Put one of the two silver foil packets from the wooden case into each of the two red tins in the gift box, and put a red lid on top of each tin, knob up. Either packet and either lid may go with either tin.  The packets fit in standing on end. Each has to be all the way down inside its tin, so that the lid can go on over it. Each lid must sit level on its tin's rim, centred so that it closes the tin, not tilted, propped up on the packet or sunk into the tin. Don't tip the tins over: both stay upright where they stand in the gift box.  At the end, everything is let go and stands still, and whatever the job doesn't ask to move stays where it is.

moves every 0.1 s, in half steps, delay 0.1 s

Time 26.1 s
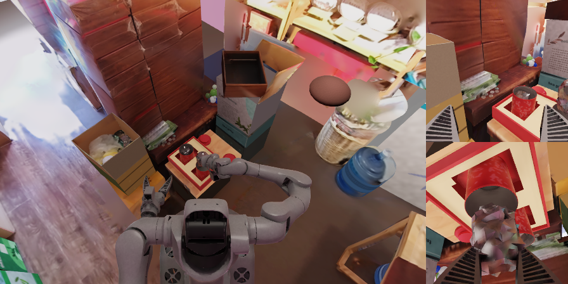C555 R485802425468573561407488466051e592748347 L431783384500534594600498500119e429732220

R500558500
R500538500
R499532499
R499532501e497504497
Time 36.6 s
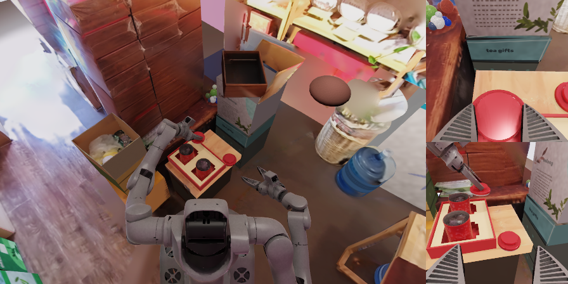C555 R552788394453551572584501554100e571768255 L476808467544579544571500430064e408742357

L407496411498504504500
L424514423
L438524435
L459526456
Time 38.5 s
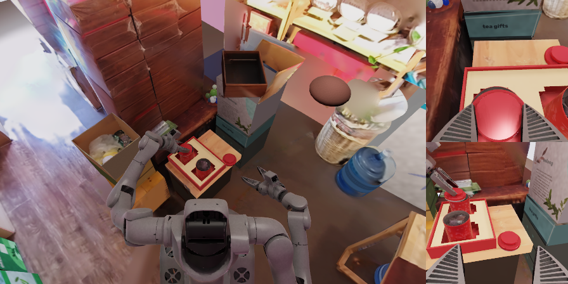C555 R552788394453551572584501554100e571768255 L458813449543580541569500428064e391746341

L505500509
L504500507
L505502509
L505502509
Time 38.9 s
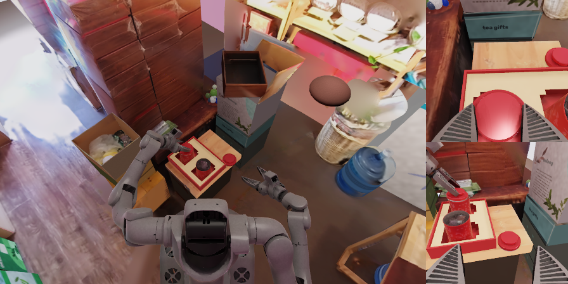C555 R552788394453551572584501554100e571768255 L460813450544580541569500428064e393747342

L505502509
L504504507
L503504506
L500506503
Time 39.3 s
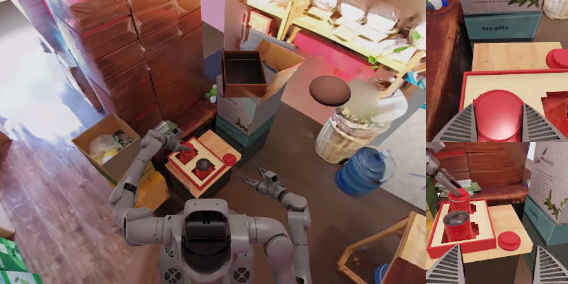C555 R552788394453551572584501554100e571768255 L461814451544580542569500428064e394747343

L499506501
L497506500
L499506499
L499506499
L499506499
L499506499
L499506499
L499504499
L499504499
hold
L499504499499502501515
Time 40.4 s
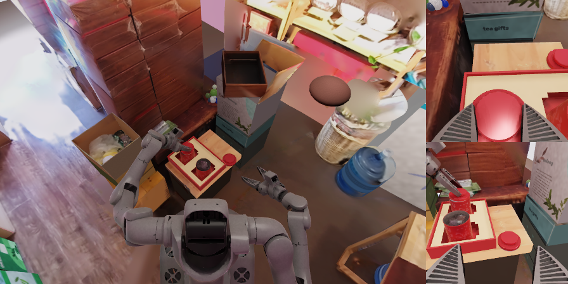C555 R552788394453551572584501554100e571768255 L461814452543580542569500428064e394747344

L499502499499502501515
L500494503500500500510
L500494503
L500496503
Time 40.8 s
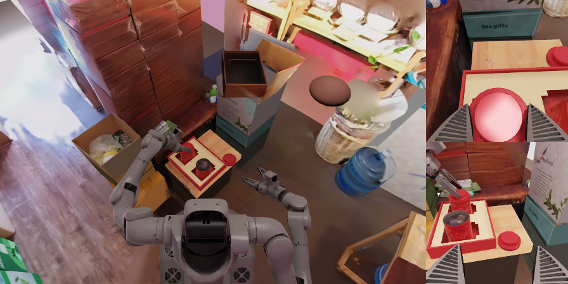C555 R552788394453551572584501554100e571768255 L461815451543580541569500427077e394746344

hold
hold
L499474499
L500448497
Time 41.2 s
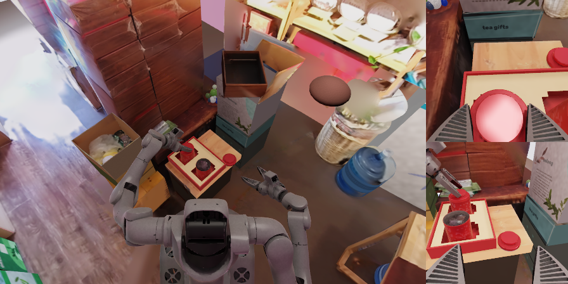C555 R552788394453551572584501554100e571768255 L461814452543580541569500427078e394746344

L544456506506504495505
L587482509512506489505
L623512498512502486500
L636532489511498485500
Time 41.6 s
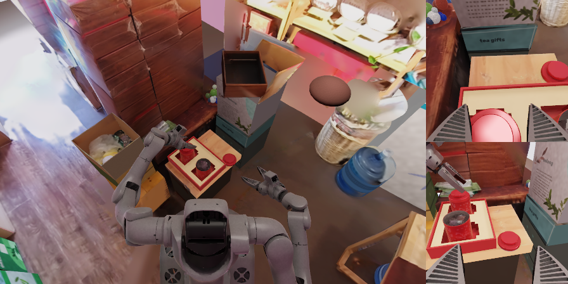C555 R552788394453551572584501554100e571768255 L470808454546577545568502427081e398749345

L641544479508492488500
L641548473506488489500
L642550462503484492500
L639552456500482494500
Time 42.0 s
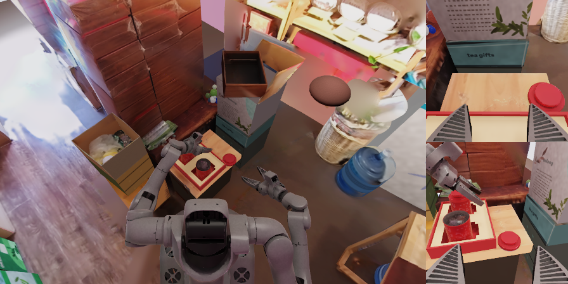C555 R552788394453551572584501554100e571768255 L495815452547570554574502433082e414763340

L632548454496484496500
L621548457494484497500
L599544463494488500500
L588538465494492500500
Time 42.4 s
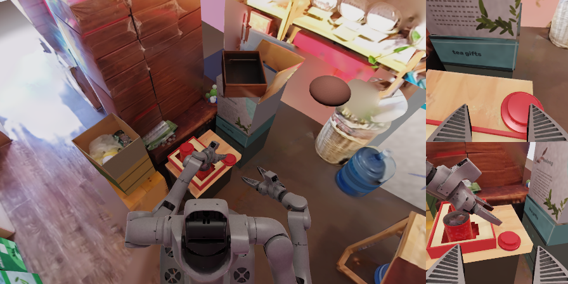C555 R552788394453551572584501554100e571768255 L517825445540570559582501442082e436772333

L557526483497494500500
L540520487
L520512495
L510506496
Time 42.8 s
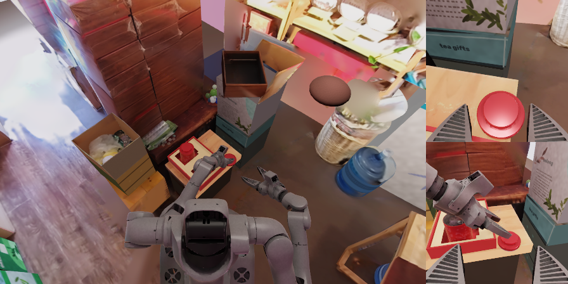C555 R552788394453551572584501554100e571768255 L527830442538572559584500445082e446773331

L504502499
hold
hold
hold
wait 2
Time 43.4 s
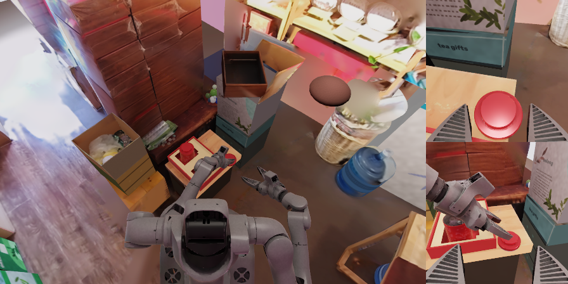C555 R552788394453551572584501554100e571768255 L528830442538572559584500445082e446773331

hold
L505518509
L512536516
L512538519
L510532520
L509526519
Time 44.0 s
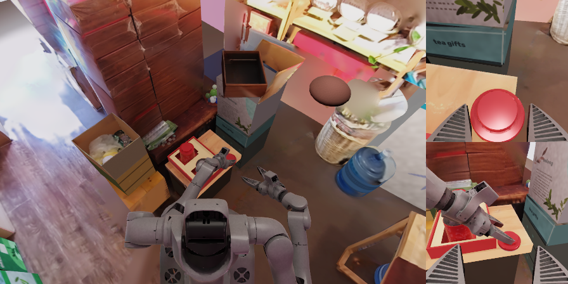C555 R552788394453551572584501554100e571768255 L530837444538572559584501445082e448773332

L509522516
L507516513
L505514512e491490519
L504508510e488492519
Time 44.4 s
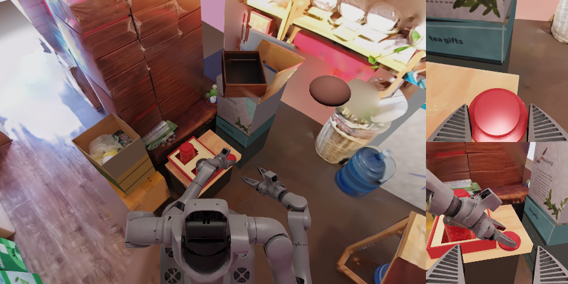C555 R552788394453551572584501554100e571768255 L532842446538572558584500445082e448772334

L495506513
L497502508
L501502504
L501500504499500499495
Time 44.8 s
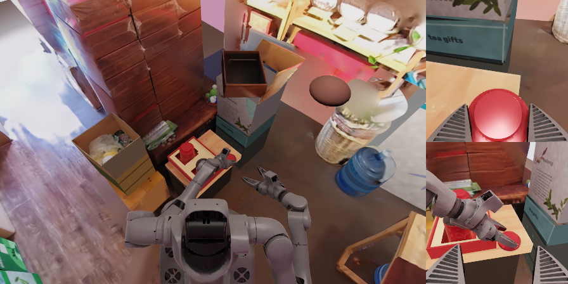C555 R552788394453551572584501554100e571768255 L531844447538572559584501445082e447771336

L501498501499500499495
L503496503500500500492
L501496501500500500492
L501496501500500500492
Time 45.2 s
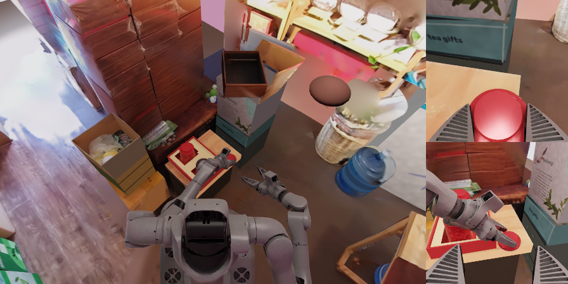C555 R552788394453551572584501554100e571768255 L532844448538572558584500445072e447770336

L500498500500500500492
L500498500499500499492
L500500500499500499492
L499500501500498500495
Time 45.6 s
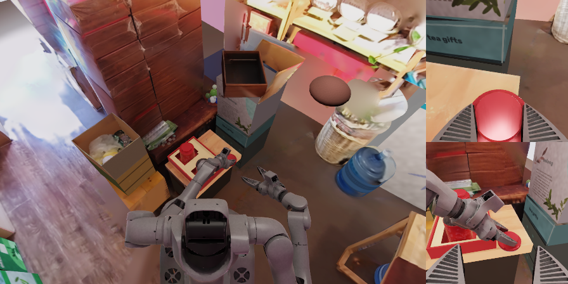C555 R552788394453551572584501554100e571768255 L532843448538572558584500445065e447770336

L497502500500498500495
L499502499500500500506e491500502
Le491500502
hold
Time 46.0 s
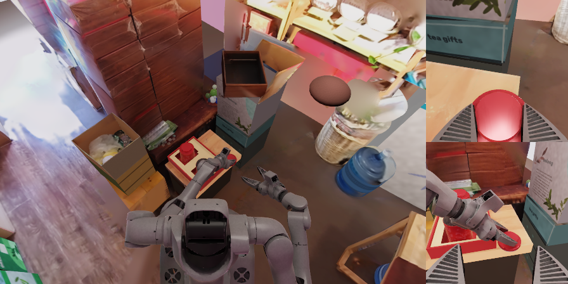C555 R552788394453551572584501554100e571768255 L532843448538572558584500446065e447770336

hold
hold
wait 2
L501484501
L503468503
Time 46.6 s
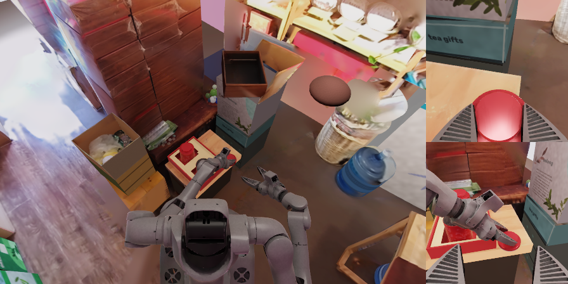C555 R552788394453551572584501554100e571768255 L531843448538572558584500446065e447770337

L507444507503502497500
L509426510504502496500
L498406510510514493500
L486392508515524489500
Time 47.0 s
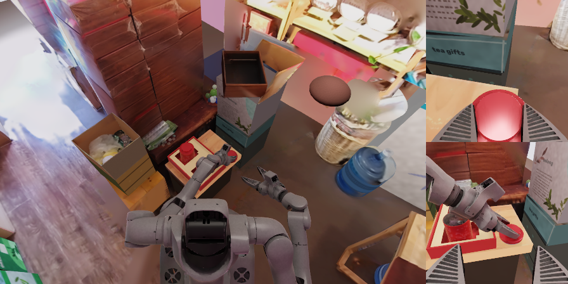C555 R552788394453551572584501554100e571768255 L532834449539570559583500445065e446770337

L444404492512534495500
L419420471507540502500
L391442459501538510500
L382458448497534514500e357430525
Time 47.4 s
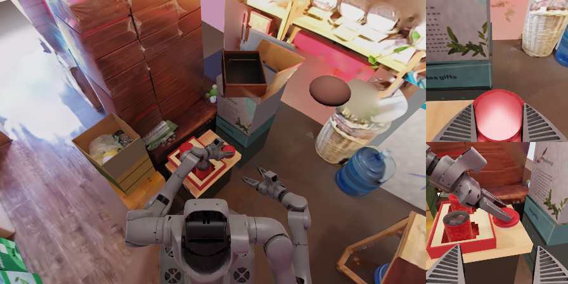C555 R552788394453551572584501554100e571768255 L524813444558564550566499425065e424766341

L375476444492528518500
L371488442492522521500
L381498441492516521500
L392506439492514521500
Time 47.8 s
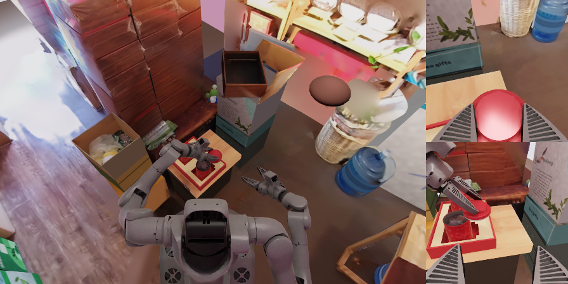C555 R552788394453551572584501554100e571768255 L502808432559573535550501413065e400753343

L412510448492510515500
L424512459495504513500
L449512471498500507500
L467516476
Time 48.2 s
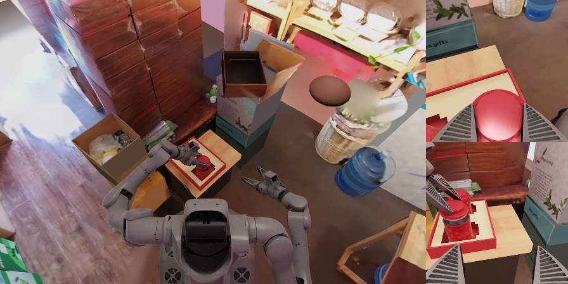C555 R552788394453551572584501554100e571768255 L486809422554579529545502411065e389745339

L486512485
L496506493e494492500
Le497490506
hold
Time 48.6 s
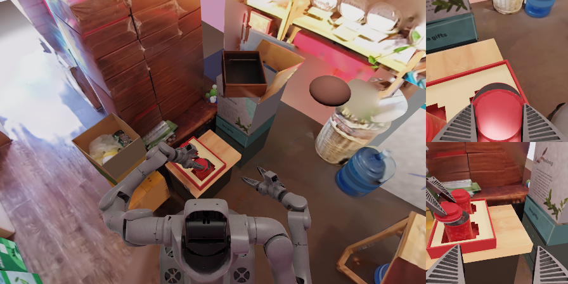C555 R552788394453551572584501554100e571768255 L483812420553580528545501411065e387744337

hold
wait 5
L508506503
L514512506
L518510511
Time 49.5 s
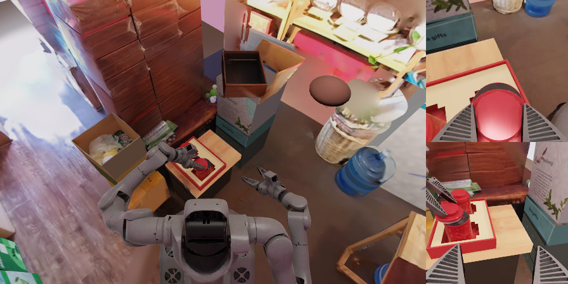C555 R552788394453551572584501554100e571768255 L484812420553580528545501411065e387744337

L515508513
L515504513
L514502512e509492519
L508500509e504490516
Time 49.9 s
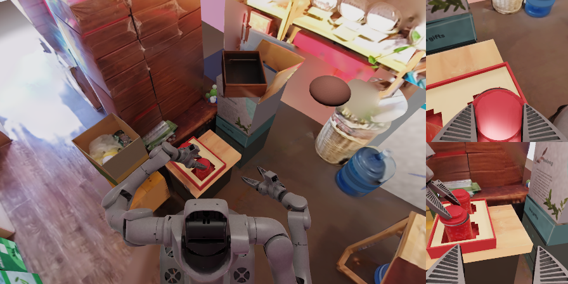C555 R552788394453551572584501554100e571768255 L487814421553580528545501410065e389745339

L502498509
L504500507
L508500506
L508500506
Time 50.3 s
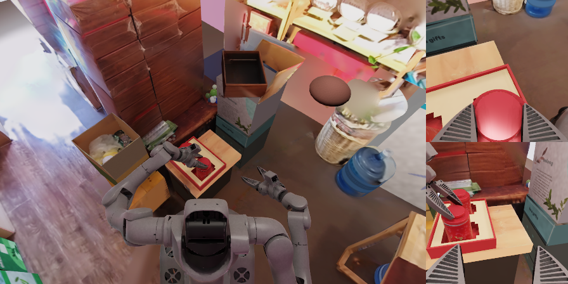C555 R552788394453551572584501554100e571768255 L489814423553580528545502410065e389744341

L504504504
L501506504
L500506503e500490508
L499506501e498488507
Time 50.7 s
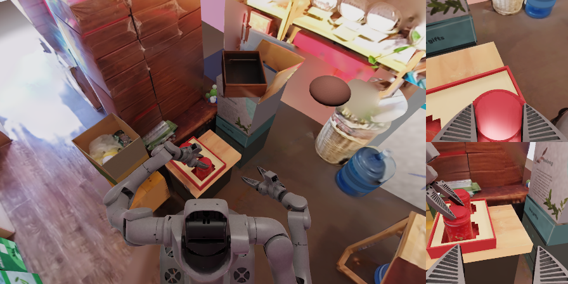C555 R552788394453551572584501554100e571768255 L490814423554580528545501410065e390744342

L493504501
L494504500
L497504500
L497504500
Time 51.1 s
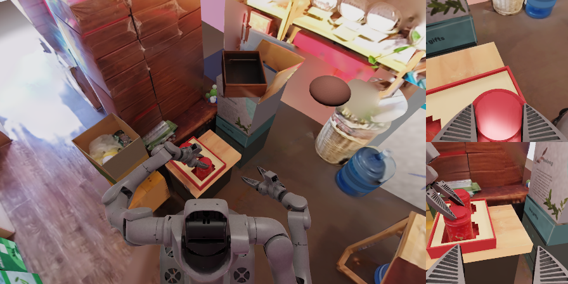C555 R552788394453551572584501554100e571768255 L490815423554580528545502410065e389743342

L497504500
hold
L497502500499500501514
L499502499499500501514
L500498500499500501510
hold
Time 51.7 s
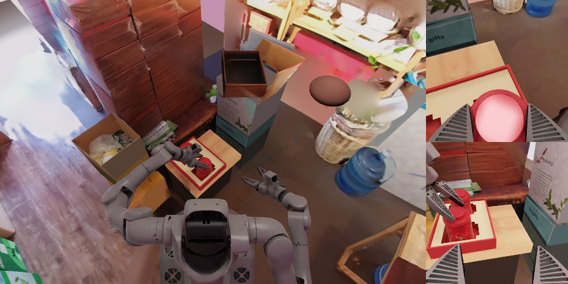C555 R552788394453551572584501554100e571768255 L489815423553580528545502411077e390742342

hold
hold
hold
L500474500
L499446501
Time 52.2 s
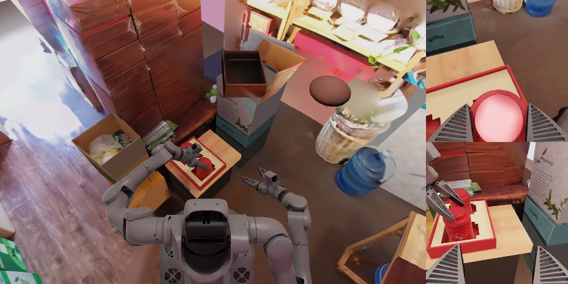C555 R552788394453551572584501554100e571768255 L489815423553580527545501411078e389742342

L466438496505494493523
L430450489508488488523
L409486467506480486513
L411498454506476486500
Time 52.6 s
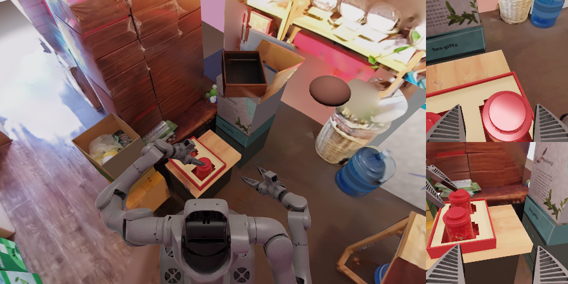C555 R552788394453551572584501554100e571768255 L480802424556576535551502414099e383741333

L418508440506472486500e454516347
L423508435506470486500e468512342
L421504429505464487500
L425500422506460486500
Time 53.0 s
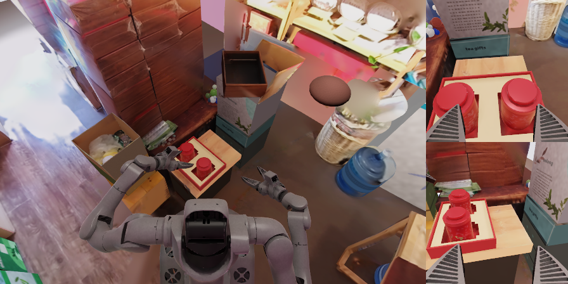C555 R552788394453551572584501554100e571768255 L462797418553566553569503428100e376745303

L426496413508454485500
L423486411511448485500
L427478418512448486500
L434474425513452488500e587472320
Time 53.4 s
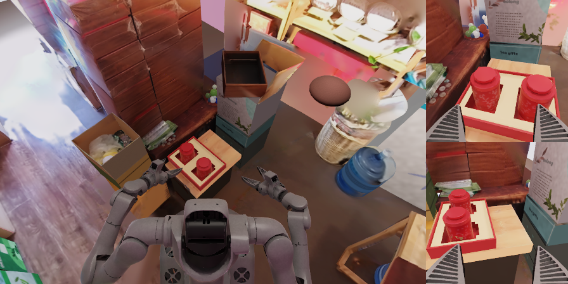C555 R552788394453551572584501554100e571768255 L445792404536556574589502455100e385751267

L446476444510466493500e562454367
L455484454506476497500
L475490476503488497500
L492494491
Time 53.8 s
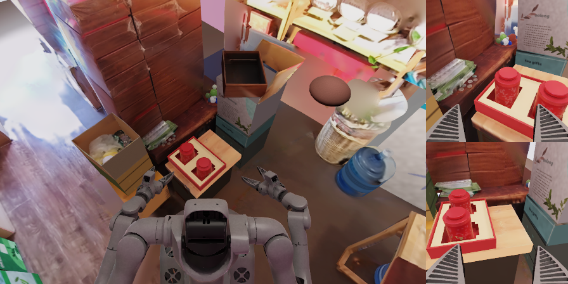C555 R552788394453551572584501554100e571768255 L435788395521550584597500475100e397746243

L500496500
L501496501
L500496500
L500496500
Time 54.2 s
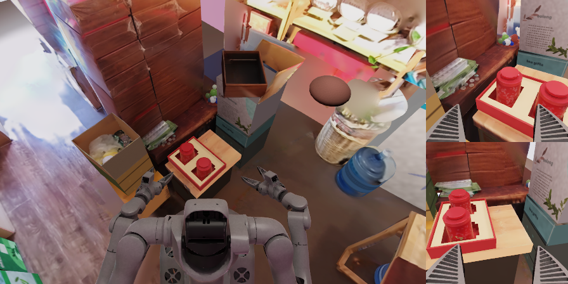C555 R552788394453551572584501554100e571768255 L434788394521550584597499476100e398746241

hold
hold
hold
hold
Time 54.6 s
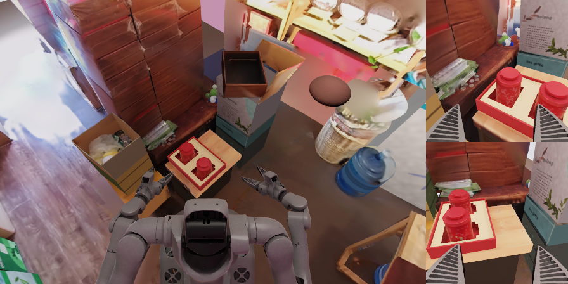C555 R552788394453551572584501554100e571768255 L434788394521550584597499476100e398745241

hold
hold
hold
hold
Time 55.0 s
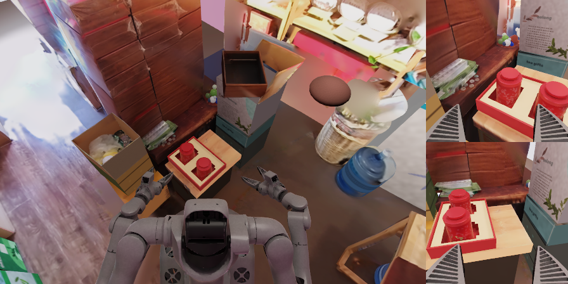C555 R552788394453551572584501554100e571768255 L434788394521550584597499476100e398745241

hold
hold
hold
hold
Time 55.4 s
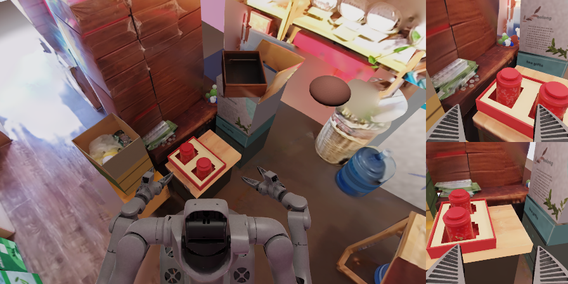C555 R552788394453551572584501554100e571768255 L434788394521550584597499476100e398745241

hold
hold
hold
hold
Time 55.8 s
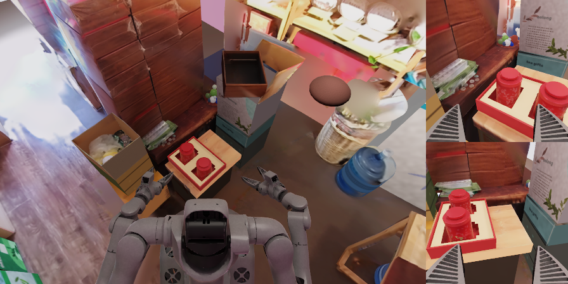C555 R552788394453551572584501554100e571768255 L434788394521550584597499476100e398745241

done
